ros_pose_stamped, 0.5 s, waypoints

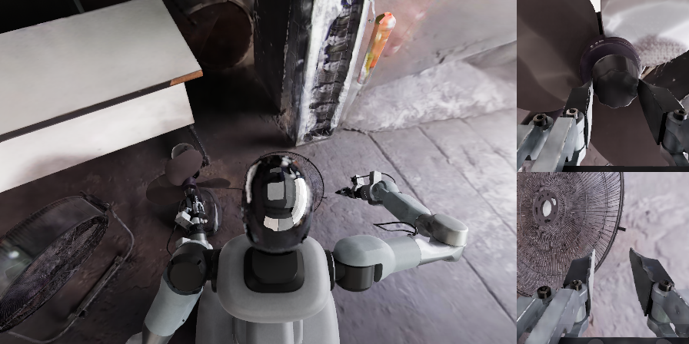R 479 -370 212, 39 40 -83, -4 -89 -45, 28. L 362 311 446, 97 24 -6, 22 -74 63, 35. Camera -190 41 1591, 50 -1 -87, -1 -100 0
right_pose: {position: {x: 0.4791, y: -0.3699, z: 0.2121}, orientation: {x: -0.955, y: 0.066, z: -0.186, w: 0.223}}
right_gripper: {position: 0.0283}
left_pose: {position: {x: 0.3620, y: 0.3111, z: 0.4463}, orientation: {x: 0.651, y: 0.325, z: 0.669, w: 0.152}}
left_gripper: {position: 0.0353}

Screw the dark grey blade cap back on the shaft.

right_pose: {position: {x: 0.4790, y: -0.3698, z: 0.2121}, orientation: {x: -0.955, y: 0.066, z: -0.186, w: 0.223}}
right_gripper: {position: 0.0281}
left_pose: {position: {x: 0.3662, y: 0.3144, z: 0.4432}, orientation: {x: 0.651, y: 0.325, z: 0.669, w: 0.149}}
left_gripper: {position: 0.0000}
